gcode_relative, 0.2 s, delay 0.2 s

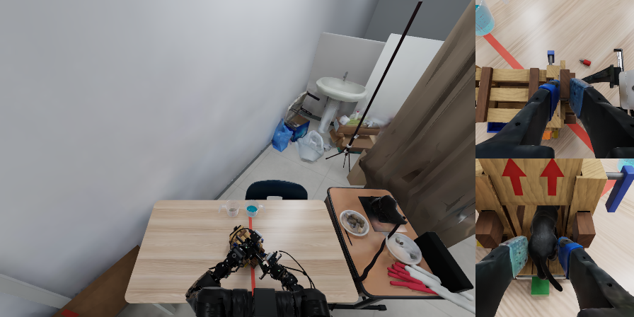R 284 -39 70, 66 65 -36, 71 -71 2, 25. L 297 -16 208, 54 -51 -67, -69 -72 0, 8. Camera -109 75 1221, 70 2 -71, 3 -100 1

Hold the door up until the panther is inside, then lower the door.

T1 G91 G1 X3.5 Y3.7 Z-4.3 A0.1 B0.0 C0.0 S0.0
T2 G91 G1 X0.3 Y0.1 Z0.3 A0.0 B0.0 C0.0 S0.0
